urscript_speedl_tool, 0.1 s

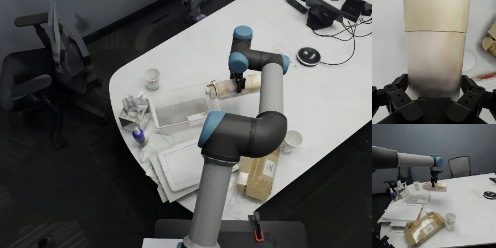R 240 1097 776, 4 99 -17, 24 -17 -96, 83. Camera 1310, 0 89 46, 100 0 0

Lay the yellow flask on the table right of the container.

speedl(in_tool([0.106, 0.034, 0.005, 0.00, 0.00, 0.00]), a=5)
rq_move(124)
